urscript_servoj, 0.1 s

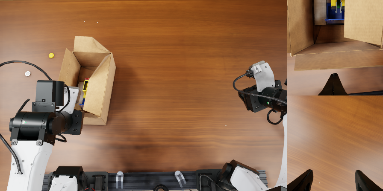R joints -25 69 55 -54 -21 -42, 269 -307 178, 46 18 -87, 35 -94 -1, 49. L joints -1 57 54 -73 0 5, 185 243 183, 24 -2 -97, -13 -99 -1, 0. Camera 32 32 908, 30 -1 -95, -2 -100 0
servoj([-0.4420, 1.2101, 0.9683, -0.9364, -0.3735, -0.7397]) # right
rq_move(119) # right
servoj([-0.0247, 0.9927, 0.9445, -1.2667, 0.0041, 0.0892]) # left
rq_move(255) # left

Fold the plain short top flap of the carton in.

rq_move(117) # right
servoj([-0.0179, 1.0253, 0.9421, -1.2668, 0.0223, 0.0913]) # left
